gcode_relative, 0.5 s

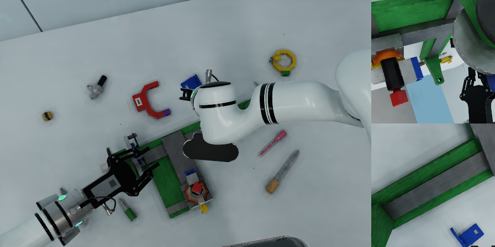R 428 -68 107, 39 -6 -92, 35 93 9, 16. L 299 74 193, 37 -90 -23, 91 29 30, 28. Camera 112 49 1063, 26 -7 -96, -26 -97 0

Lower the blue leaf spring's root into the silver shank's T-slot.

T1 G91 G1 X10.6 Y-10.1 Z-9.5 A-8.6 B-2.1 C18.7 S15.7
T2 G91 G1 X0.0 Y0.0 Z0.0 A0.0 B0.0 C0.0 S28.5
